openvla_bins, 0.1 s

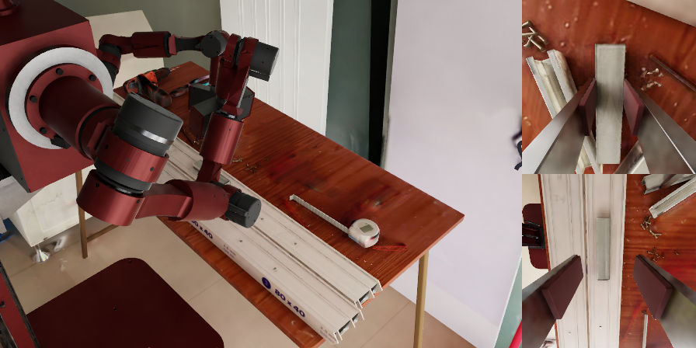R -112 -76 1266, -18 65 74, 72 -42 55, 51. L -145 -108 1514, -12 90 42, -87 -29 39, 26. Camera 873, 0 -79 -62

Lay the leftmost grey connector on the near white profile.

127 130 129 128 128 128 138 129 127 128 129 128 128 0
